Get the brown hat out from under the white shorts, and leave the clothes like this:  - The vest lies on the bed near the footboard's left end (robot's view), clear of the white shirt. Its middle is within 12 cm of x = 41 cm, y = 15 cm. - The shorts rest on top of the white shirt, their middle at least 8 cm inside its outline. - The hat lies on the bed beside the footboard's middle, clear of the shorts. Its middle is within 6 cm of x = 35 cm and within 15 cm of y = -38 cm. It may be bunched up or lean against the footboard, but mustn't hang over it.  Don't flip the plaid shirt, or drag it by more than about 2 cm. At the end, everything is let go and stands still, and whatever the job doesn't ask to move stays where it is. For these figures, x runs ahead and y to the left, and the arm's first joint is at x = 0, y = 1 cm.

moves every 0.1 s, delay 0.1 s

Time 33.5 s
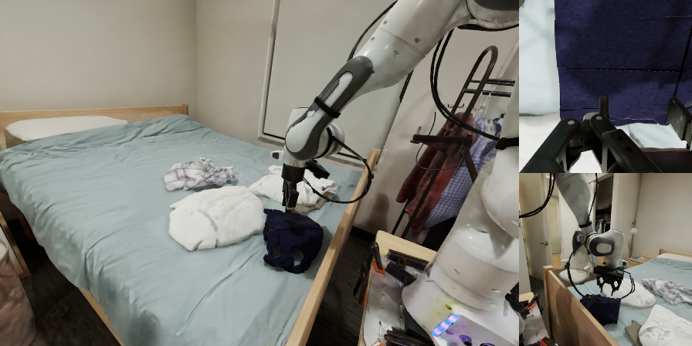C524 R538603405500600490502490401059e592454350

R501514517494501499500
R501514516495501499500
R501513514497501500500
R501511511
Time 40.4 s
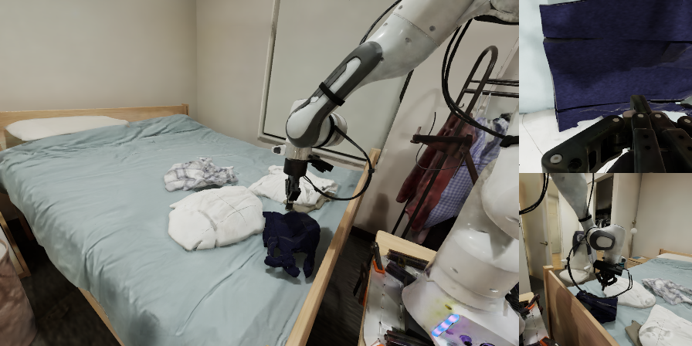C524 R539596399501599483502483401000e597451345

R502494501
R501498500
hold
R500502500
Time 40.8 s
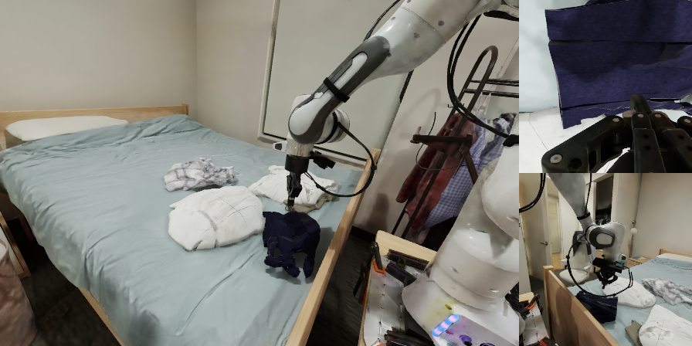C524 R539593400501599485501485401000e599450344

R499502500
R499502501
R499502501
R499502501
R499502501
R499502501
R499502501
R499502501
R499502501
R499501501
R499501502
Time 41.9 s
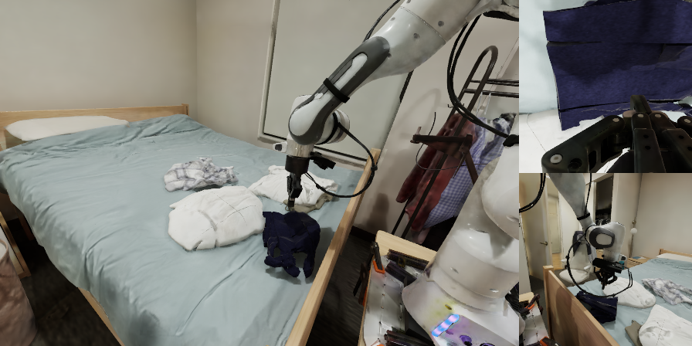C524 R540594399501599484501484401000e599451344

R498500502
R498500502
R498500502
R498500502500521497540
R499500501500543494540
R499500501500560491540
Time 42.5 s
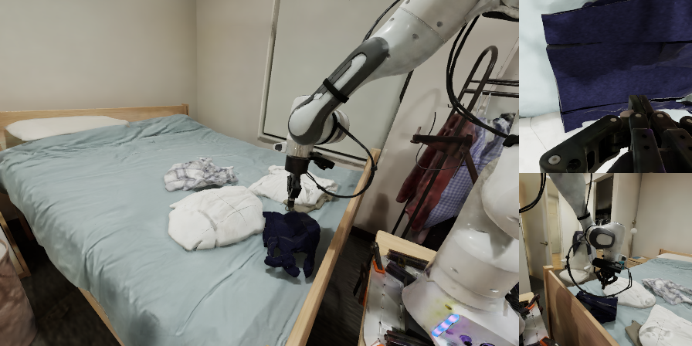C524 R540594400501599485491485402008e599451344

R499500499500568490534
R498499498500572489525
R498499497500573489516
R496511500501560493507
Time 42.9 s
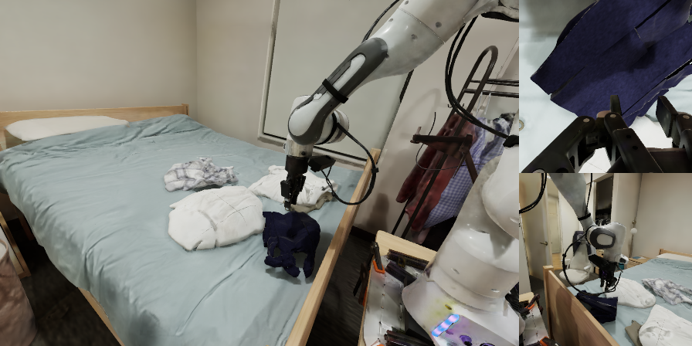C524 R540594401501599485431490428044e598451344

R493522502502546497500
R494521502501528500500
R494526502502522502500
R494526502502519503500
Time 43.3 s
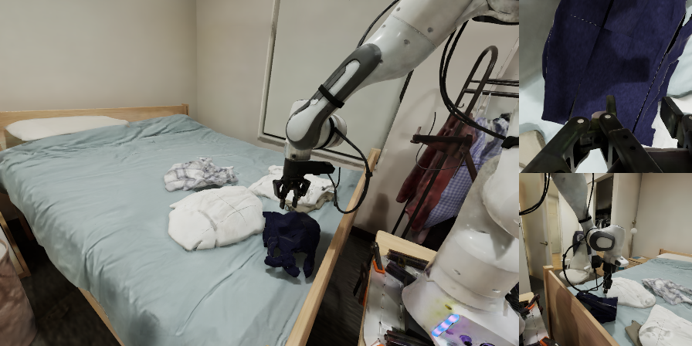C524 R538598402499599488407495465047e596452346

R494525502502518503500
R496518500501513502500
R497515499501512502500
R496512499502511502500
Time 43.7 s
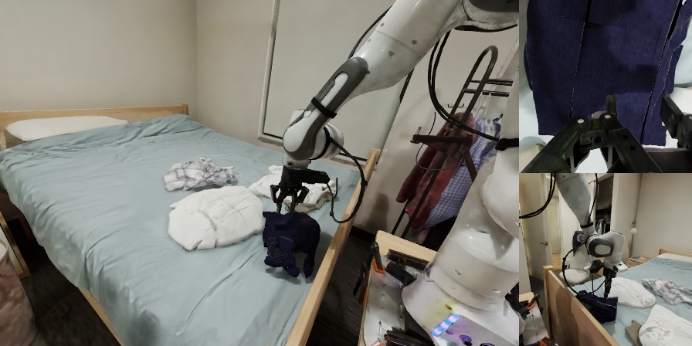C524 R537605404497599490402495479047e591455349

R496511499502511502500
R496511499501510502500
R498512498501509502500
R498511499501509502500
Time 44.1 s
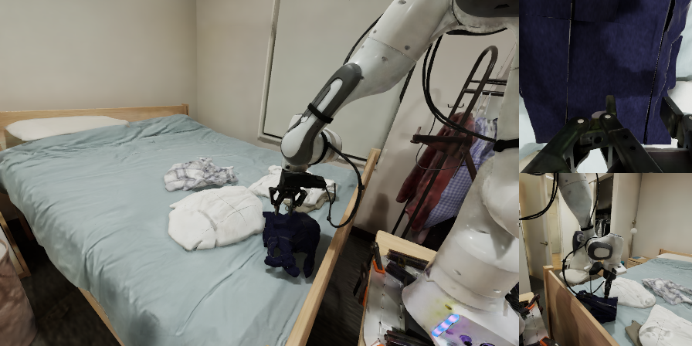C524 R535608404495600492401494486047e589456351

R498511499501509502500
R498508498501507502500
R498505497500505502500
R499503496500504502500
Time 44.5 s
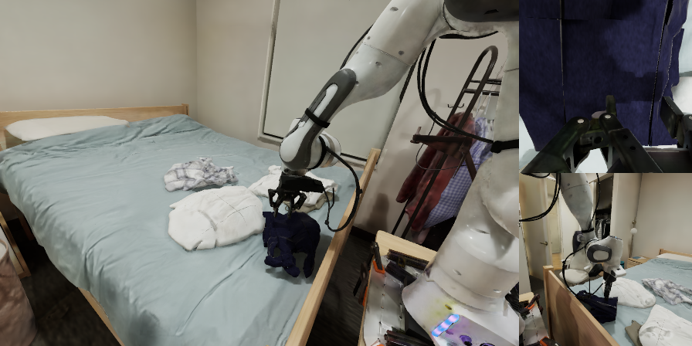C524 R535610405494600494401494491047e587457352

R499501496500503502500
R499501496500503502500
R499501496500503501500
R500501496
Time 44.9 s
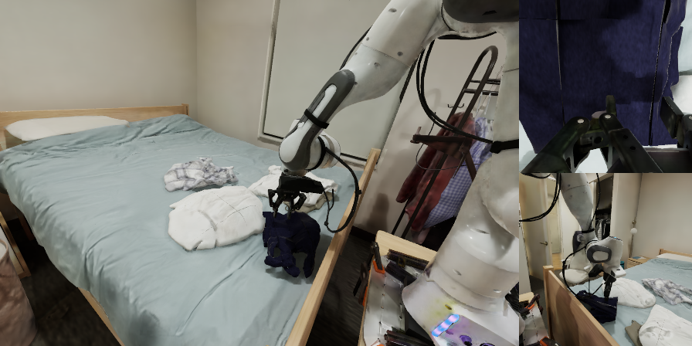C524 R535611405493600494400493493047e587457352

R501501496
R501500497
hold
hold
